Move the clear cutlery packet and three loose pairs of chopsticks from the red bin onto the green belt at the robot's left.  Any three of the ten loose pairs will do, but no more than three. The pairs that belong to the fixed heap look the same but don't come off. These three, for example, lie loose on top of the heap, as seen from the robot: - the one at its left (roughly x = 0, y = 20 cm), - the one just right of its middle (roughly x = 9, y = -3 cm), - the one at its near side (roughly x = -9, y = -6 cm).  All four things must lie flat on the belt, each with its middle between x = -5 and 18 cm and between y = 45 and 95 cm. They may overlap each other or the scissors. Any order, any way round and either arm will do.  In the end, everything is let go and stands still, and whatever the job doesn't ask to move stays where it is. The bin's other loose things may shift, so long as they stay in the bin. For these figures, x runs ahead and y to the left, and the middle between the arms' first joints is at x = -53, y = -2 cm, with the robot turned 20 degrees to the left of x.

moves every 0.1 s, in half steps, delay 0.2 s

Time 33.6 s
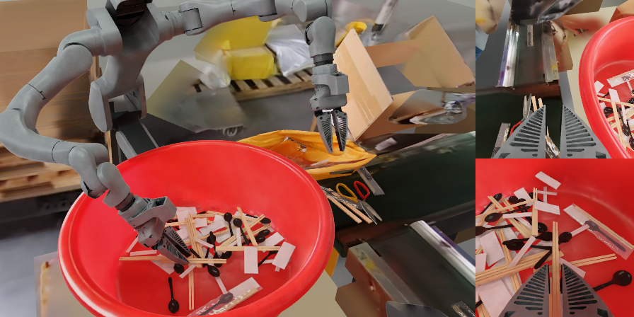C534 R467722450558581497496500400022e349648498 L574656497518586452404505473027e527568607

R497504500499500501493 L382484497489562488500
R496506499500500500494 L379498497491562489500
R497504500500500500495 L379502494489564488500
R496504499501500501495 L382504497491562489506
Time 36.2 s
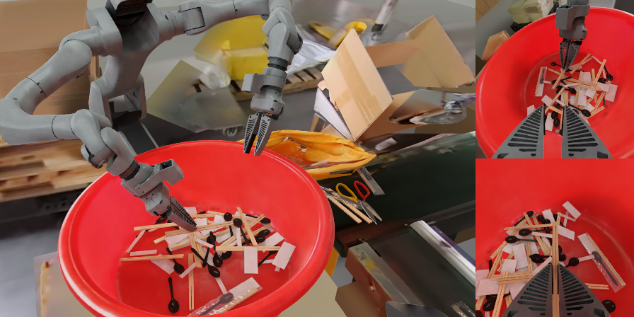C534 R472697458557582506521493403008e352637490 L514656493473578444435529571034e530571622

R559414534481452494500 L465526485
R550428528483458495500 L471524487
R535450521489472498500 L478516491e504516490
R525466511493482496500 L484512497e504514493
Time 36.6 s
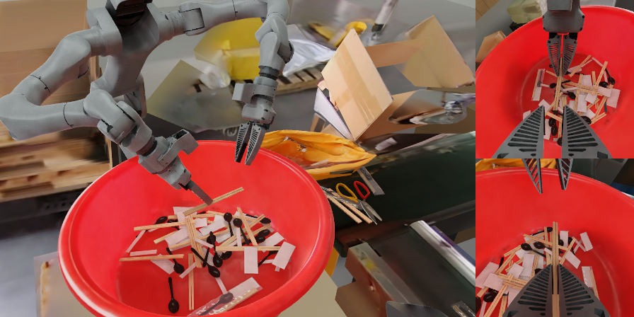C534 R484679468554583517559478422008e362630484 L507662488473578444436529571034e530573617

R510486504496492499500 L493514502
R503500500e498486496 L497508503
Re496488496 L500504503
R501494493 L501504501
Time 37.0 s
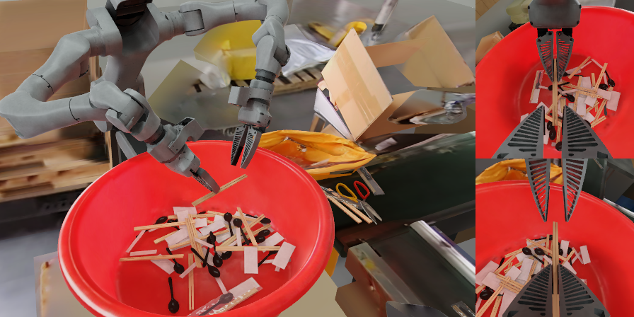C534 R488674471553583520567474430008e367628482 L504663487472578444436528571034e531574615

L501504501
L500504503
L501504501
L501504501
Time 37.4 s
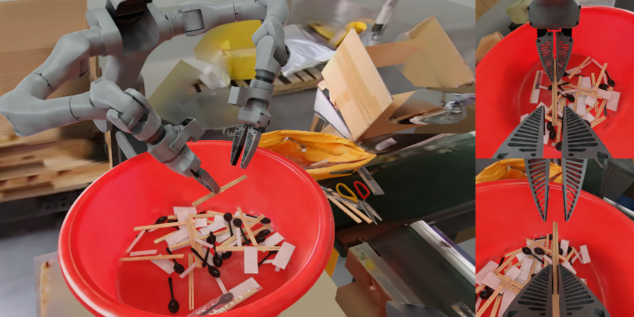C534 R488673470553583519567474430008e366627482 L504663487472578444436528571034e531574615

L501504501
L501504501
L501504501
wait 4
L497506497
L495514493
L495524488499500501496
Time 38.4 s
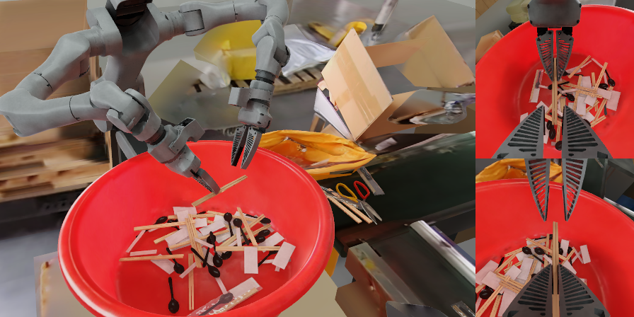C534 R488673470553583519567474430008e366627482 L504664487473579444435528571034e531575615

L493530483
L492532482
L492530482
L493524483
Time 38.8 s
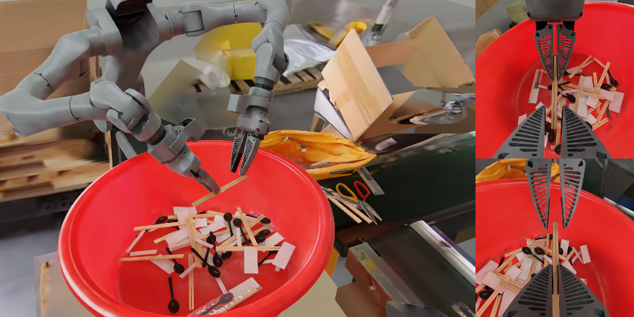C534 R488673470553583519567474430008e366627482 L503669485473578444435528571030e531577612

L495520488
L497510492500502500495
L498502496500502500495
L499500499500502500492
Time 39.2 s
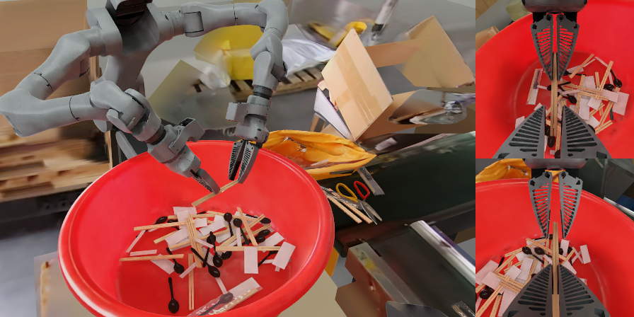C534 R488673470553583519567474430008e366627482 L502673482472578444435527571029e531579609

L500500500499502499492
L500498500499502499492
L499498499499502501492
L499498499499502501493
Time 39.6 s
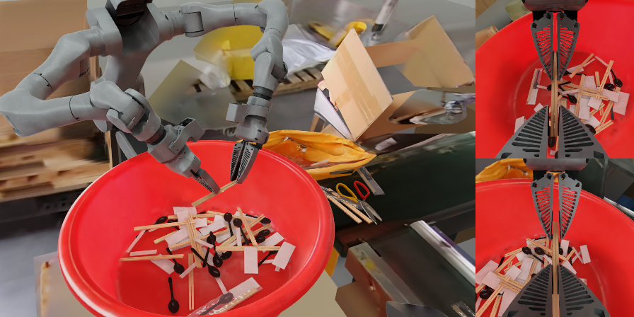C534 R488673470553583519567474430008e366627482 L502674482472578444435527571017e531579609

L500500500500500500495
L500500500499500499495
L500498500499500499495
L500498500500500500495
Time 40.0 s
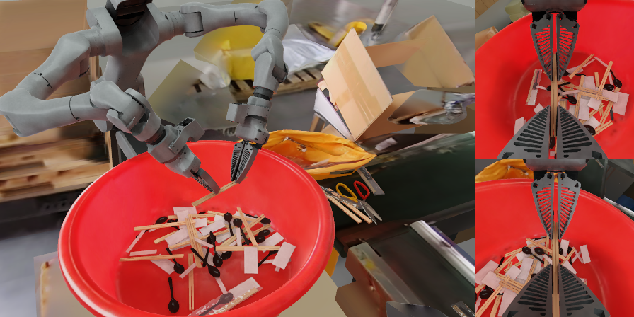C534 R488673470553583519567474430008e366627482 L502674482472578444435527571011e531580609

L500500500500500500506
hold
hold
hold
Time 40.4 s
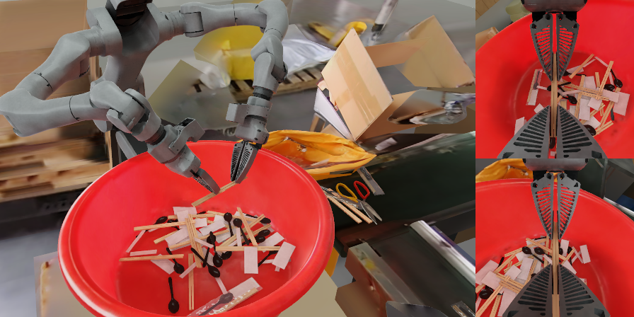C534 R488673470553583519567474430008e366627482 L502674482472578444435528571011e531580609

R501500501500500500514
R501500501500500500514
R500500500500500500517
R500500500500500500510e491482495
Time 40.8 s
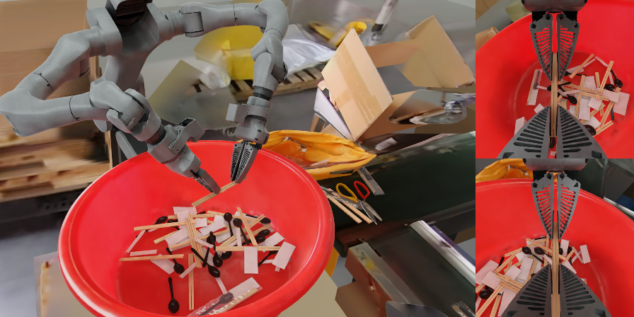C534 R488673470553583519567474430016e366626482 L502674482472578444435528571011e531580609

R491492498500500500506e484474494
R487470488
R468460485499500499505 L504492501501492501500
R451452483 L510486504500484503500
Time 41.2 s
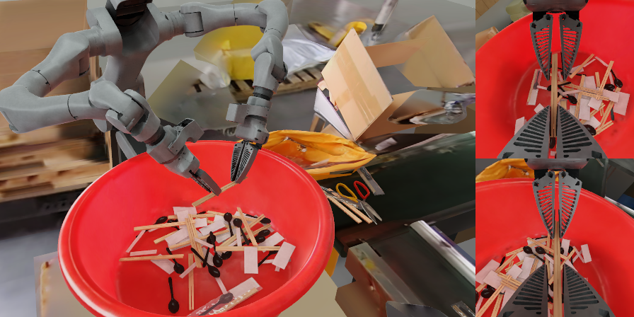C534 R486673470552583519567474430029e364623481 L502674482472578444435528571011e531579609

R453460463501516499505 L523474507500468506500
R456478450504532498500 L535466512502452510500
R471518439508552500500 L552462520503442511500
R486550431513566501500 L561464525503438511500
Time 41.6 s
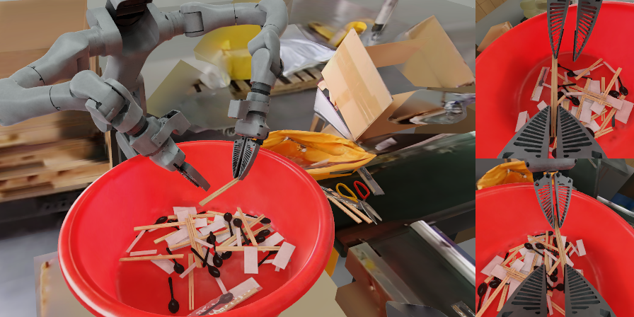C534 R479665464555582516561474425034e358620482 L505670483479577440422524558011e531579612

R491572433514572502500 L576468533503438511500e506514529
R495578434513572504500 L583470536505438512500e506514524
R494584441514572505500 L602484545506438514500
R495586442516572503500 L620478546503440511500
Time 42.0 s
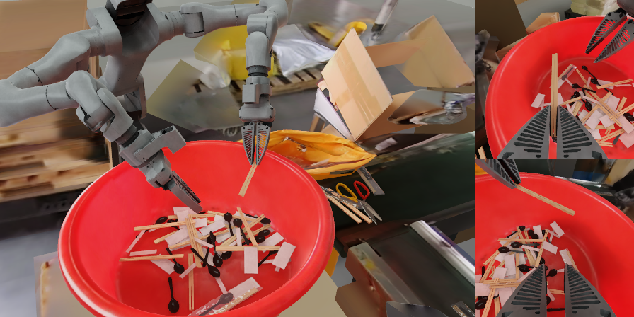C534 R477670450559580498525479406034e355621483 L515661486498576435404517523011e532578618

R494598447519572503500 L633476546500448508500
R497588428517582502500e579556514 L636476543499456507500
R495590412517594502500e587558519 L636492543499462507500
R493602403520606502500e596558524 L633504543499464507500e504518522
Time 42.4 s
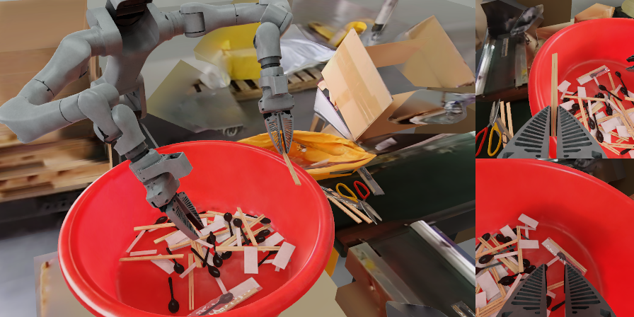C534 R477684437553582477479487403034e367633484 L540658497518580442402508480011e533579625

R487612397524618503500e584528511 L623534543499468507500e507530517
R477626399527624506500e569476489 L609572546503472508500
R470598404523612507500e558438474 L585598531503478505500
R467548393512594505500e557426473 L563612516500484503500
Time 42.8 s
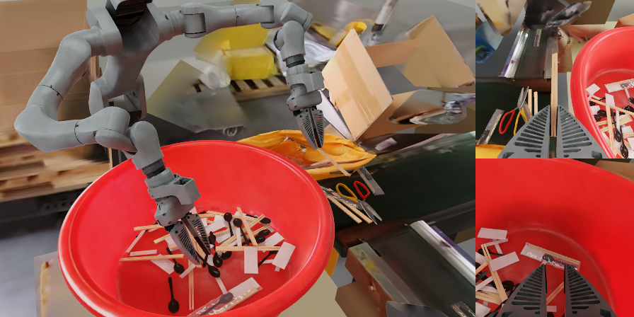C534 R481698426542584464440496420034e376637485 L565661506528580447410503457011e533582629

R482506406503566500500e550440480 L533628508500492503500
R506478433497538495500 L519632503
R513486474498516496500 L508632500e505572488
R507500498 L505628497e502574486
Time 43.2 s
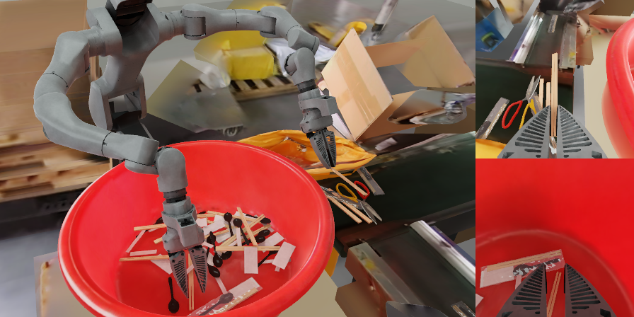C534 R475712413518589457409499458034e385629482 L576680509531581451414502450011e535589628

R503500503e498478493 L497622506
Re497474492 L497592503
R509482492 L503554497
R507490498 L501534499
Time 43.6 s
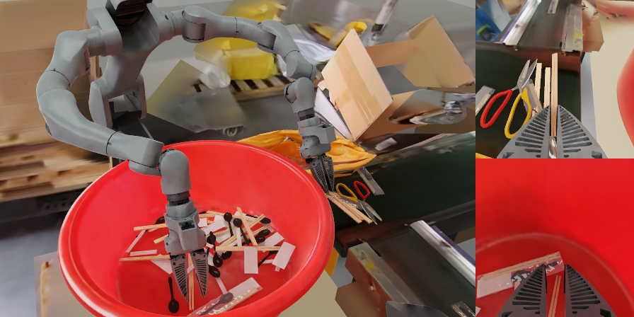C534 R475712411516588456407499464034e388627482 L577706509531581451414502449011e535602625

R503498503 L503514497499500499514
R503500503e498478493 L501504499499500499509
R503500503e498472493 L501500499499500501506
R512482495
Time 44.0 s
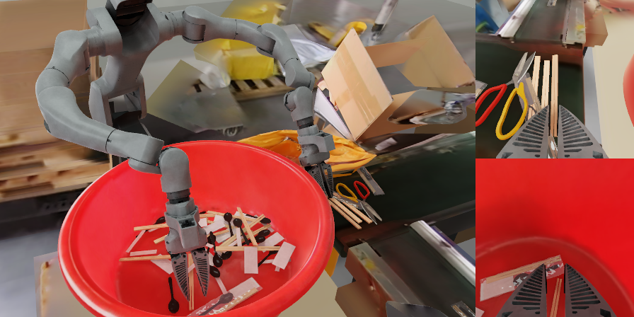C534 R476711410516588456407499465034e387624481 L577712509531581451414502449017e535605624

R510488501
R506500505
R504500504
R503500503
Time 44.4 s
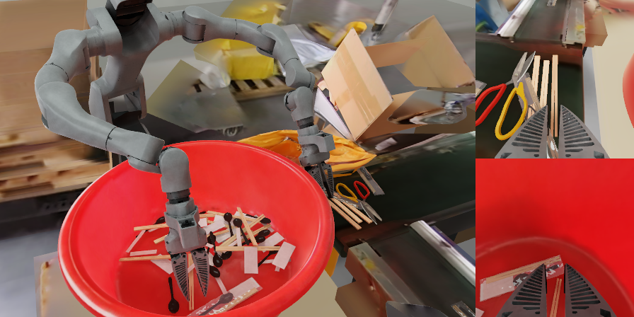C534 R476710409517588455406500465034e387621480 L577712508530581450414501449020e535605624

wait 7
R501508496 L500490500
R502514489500504500500 L500478500
R504532471499510501500 L497448500
R506550460497514500500 L494424500
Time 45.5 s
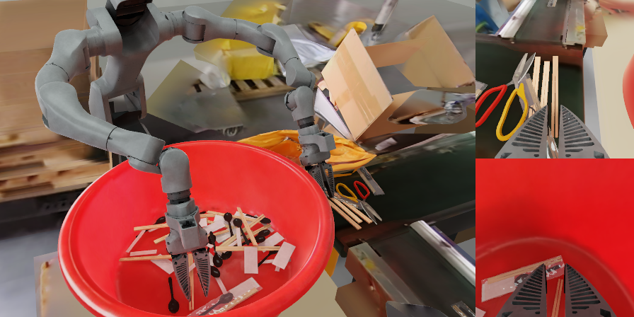C534 R477710409517588456406500465034e389622481 L578711508531581451414501449020e535604624

R508560458497514500500e562524523 L494394500
R508564461497512500500e574528534 L493376502
R513546477497508500500 L492364500500502497505
R503542497 L489362501500504497505e497464516
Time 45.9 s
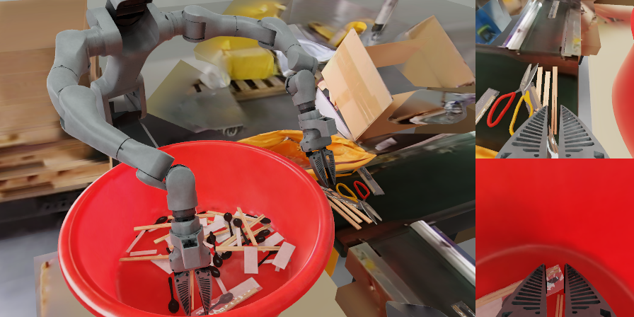C534 R478720400513587453403500474034e398625484 L577695509530582451414501449020e535598627

R499530504 L474364496498514496508e497468516
R496522504 L457386500500524494506
R503514508 L432394493499538489512
R508508512 L419398489498550485510
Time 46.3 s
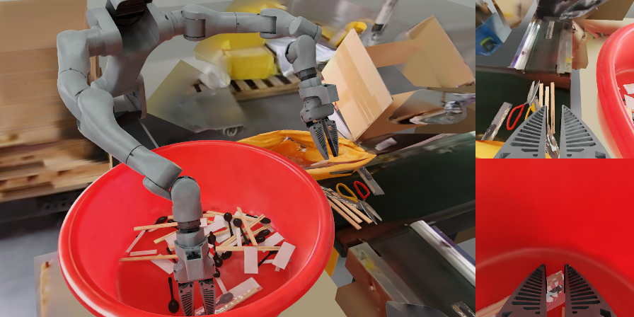C534 R479725398512587452403500477034e405629488 L575670509530581449412503452025e535591630

R511506515 L407430490499558483514
R514506518 L406452491499560483510
R518506522 L399476490499560483514e493478526
R523504523 L399482487498562482510e493478523
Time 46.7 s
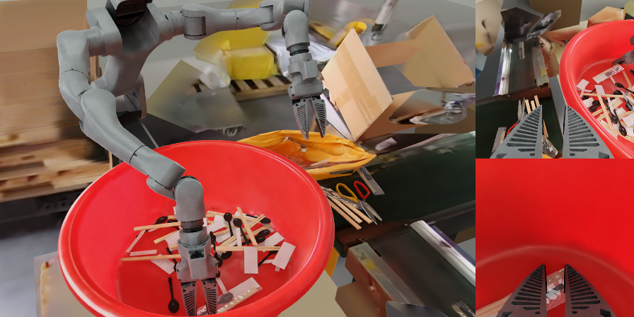C534 R481726400511587451403500476034e407630489 L558650506517577439401513489042e533584634

R527504524 L401478482495564482514
R525504523 L403490480496562483510
R523504523 L413498484496552486511
R523504523 L427498486497546489507
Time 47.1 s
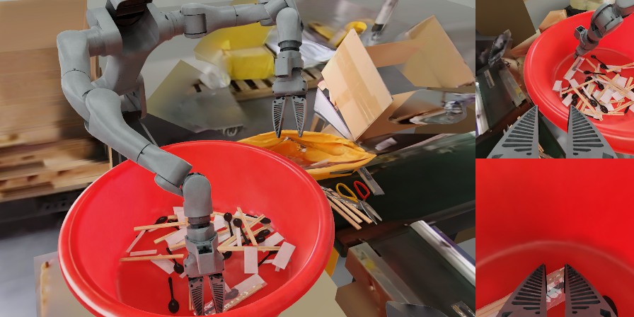C534 R485726404511587451403499476034e409630491 L539649504498576436409525533058e532581638

R516504527503500500500 L450500490497532492506
R507504531507500501500 L467496492497518495500
R496506529511500502500 L481498497500510497500
R487504526511500502500 L489498498
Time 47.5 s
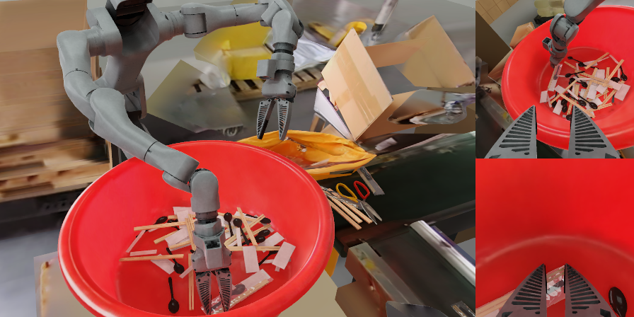C534 R489726408511587452403499476034e411630492 L528649501486576437422531554066e532581637

R486498522510500501500e486482485 L497498497
R483498522510500501500e483480483
R486496519506500503500
R484498518506500503500
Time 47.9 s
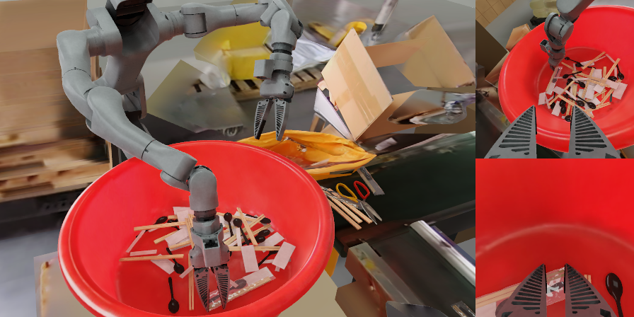C534 R487727414511591460403501476035e409629490 L525649501485576437425532558067e532581636

R486500519
R487498515
R495486506
R497476497e495470488
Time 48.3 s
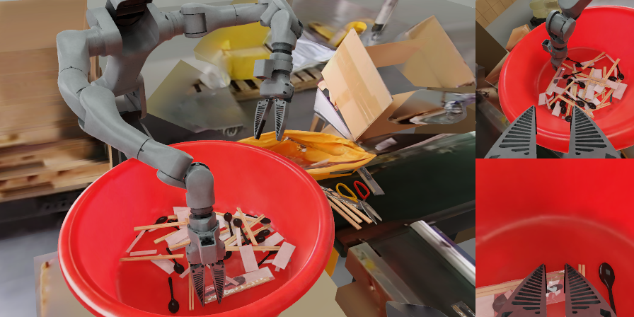C534 R484728418509592463403500476035e405627487 L525649501485576437425532558067e532581636

R498464493500488497500e477456477
R504448487497476495500 Le501510501
R493460493495452493509 Le501510501
R484472499492430491509 L497510503
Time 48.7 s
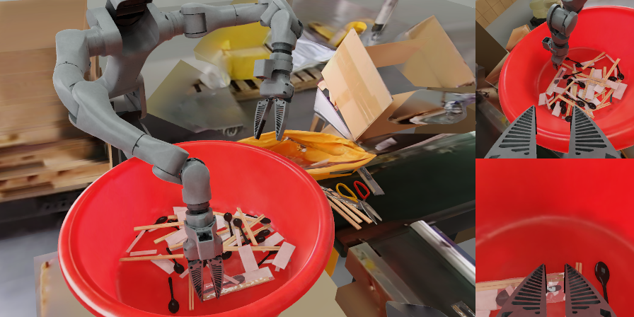C534 R484723419512592464404501471035e400622484 L525648501485576437425533558067e532581636

R476478506494422489510 L499506501
R476478508494422489506
R475478510494422489508
R481478507494430489506e446500500
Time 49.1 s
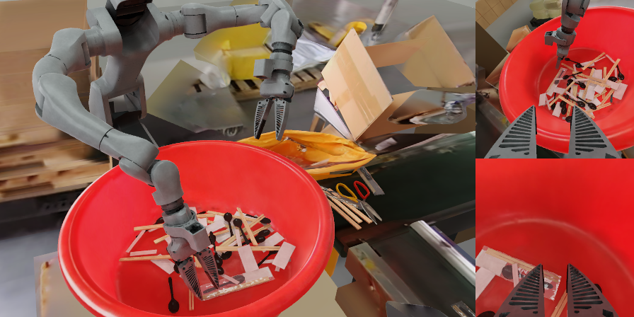C534 R483718419533589469426504433045e385615479 L525648501484576437425533558067e532582636

R485486505497454495500e468508503
R478498513498450496507
R482492511495434490506
R486488501497456492500
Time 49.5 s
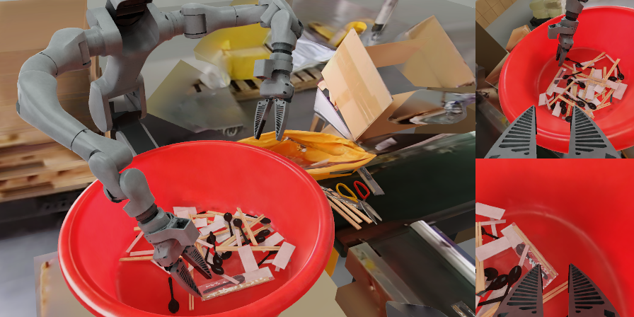C534 R480714421551585488471504404053e374613478 L525649501484576437425532558067e533582636

R490488499495460493505
R489492506494446492505
R492498503495456493505
R493506505496472496500e530538508
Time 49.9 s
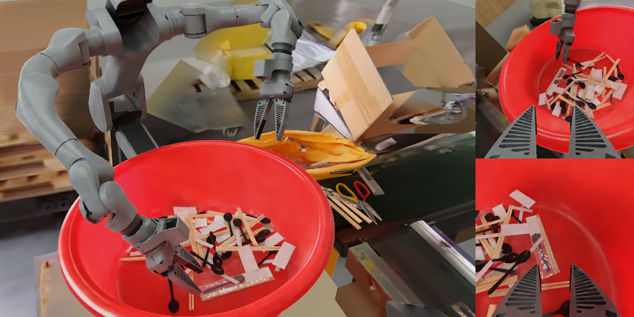C534 R478711423557582507509502400058e374615479 L525649501484576437425532558067e533582636

R497508506497486500500
R493514505
R497506503
R499504501
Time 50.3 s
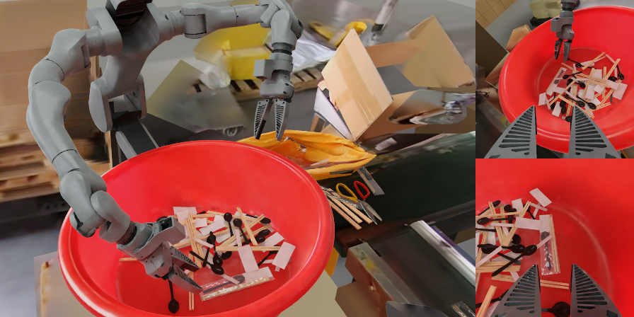C534 R477711423557581515526499404061e379620479 L525649501484576437425532558067e533582636

R499504501
hold
hold
hold
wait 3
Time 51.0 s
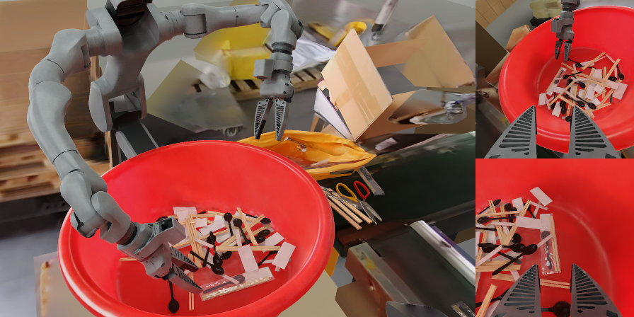C534 R476711424557581515527499404061e379620479 L525649501484576437425532558067e533582636

hold
R503512503
R503524505500498500500
R509546511500494500495
R512562516501492499495
R518558522
R524546521
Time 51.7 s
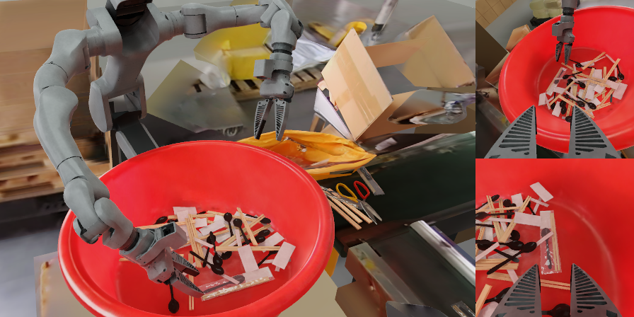C534 R477717424557581516529499404059e383625481 L525649501484576437425532558067e533582636

R528526517
R525520514
R519512509
R512510508
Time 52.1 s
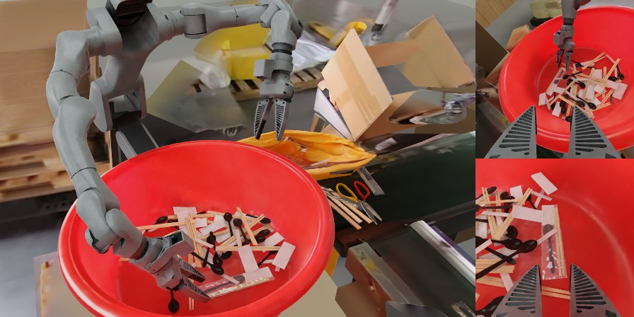C534 R481725427556581517530499405057e391632485 L525649501484576437425532558067e533582636

R506504505
R504500504
R504498501500500500492
R504498501500500500492
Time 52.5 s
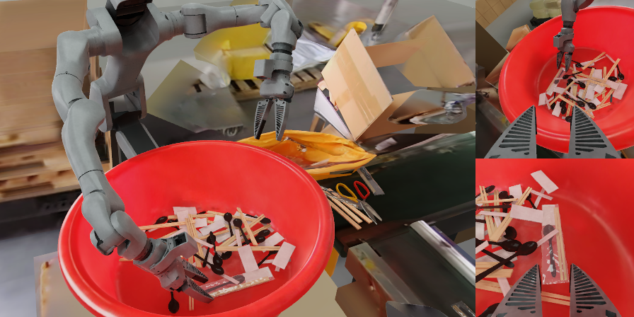C534 R482727428556581517530499405057e395635487 L525649501484576437425532558067e533582636

R503498500
hold
R503498500
hold
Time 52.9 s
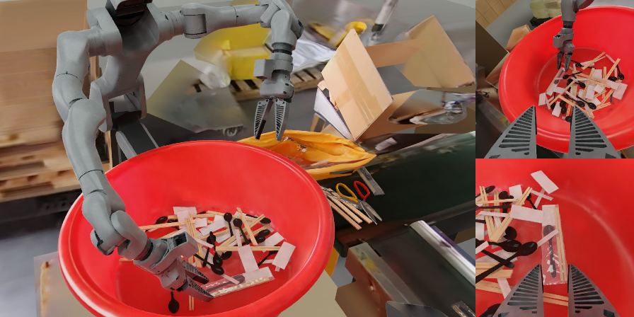C534 R483727428556581518531499405049e395635487 L525649501484576437425532558067e533582636

R503498500500500500494
R501498501500500500494
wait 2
Re506504503
Re509504505
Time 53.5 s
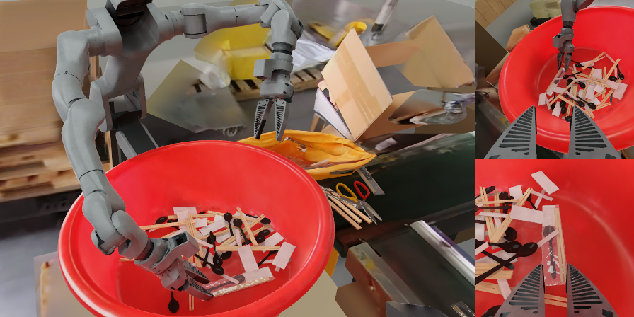C534 R483727428556581518531499405043e395635487 L525649501484576437425532558067e533582636

R489512503501500501493
R492510503501500501493
R493508505
R493508505
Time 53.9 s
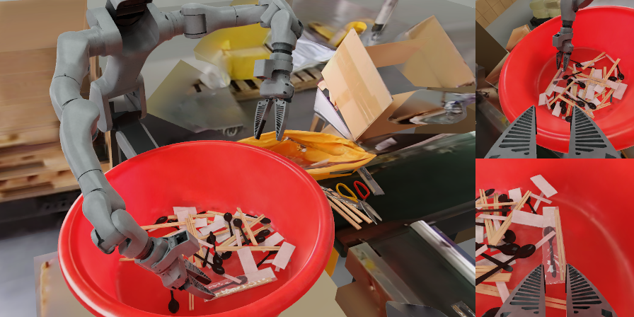C534 R484726428558580517531498405040e395635487 L525649501484576437425532558067e533582636

R493508505
R493508505
R493508505
R493508505
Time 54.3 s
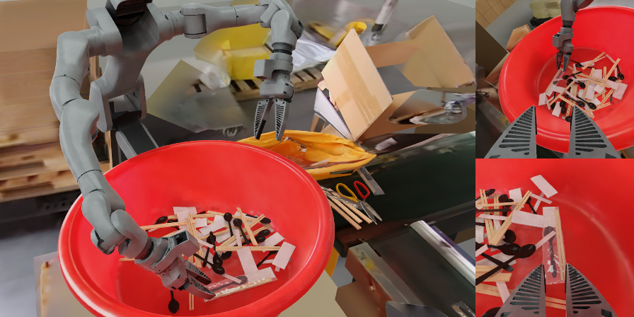C534 R484726428558580517531498405039e395636487 L525649501484576437425532558067e533582636

R493500505
R493490505
R492476500494500500500e434446465
R496462496487500496500e406428461
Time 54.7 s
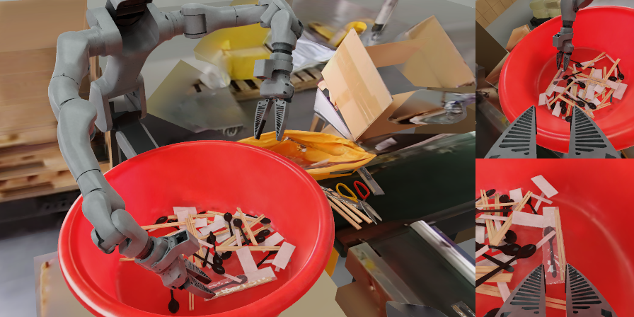C534 R484725428557580518531499405039e392634486 L525649501484576437425532558067e533582636

R500434492475500491500
R504420490467500486500
R497426495467500486500
R497432495471502487500
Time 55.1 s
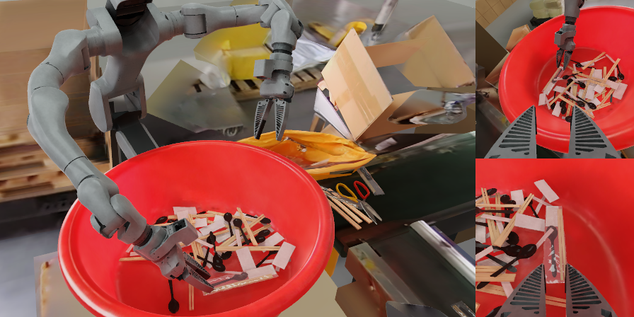C534 R484719428560580507531485406038e375623481 L525649501484576437425532558067e533582636

R496454496481502491500
R496470496488500495500
R496488496
R499496499e495506503
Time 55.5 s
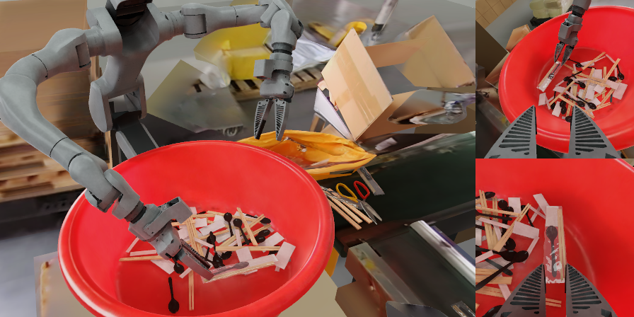C534 R484708428566575493529467410038e360616481 L525649501484576437425532558067e533582636

Re497508503
R493508505
R495506503
hold
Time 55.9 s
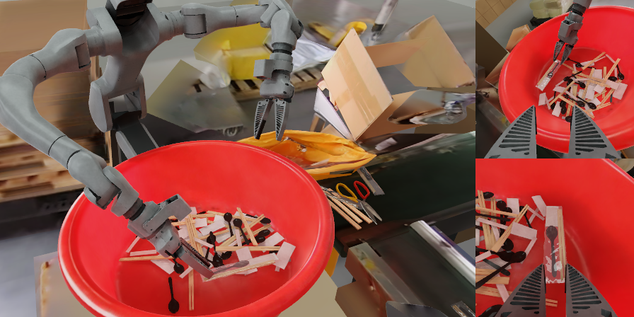C534 R484706427566575492529465411038e359616481 L525649501484576437425532558067e533582636

hold
R500492508501496501500 L496502499
R501484517501494501500 L493506496
R507460525499488501500 L484512491
R508446536499480501500 L477518487
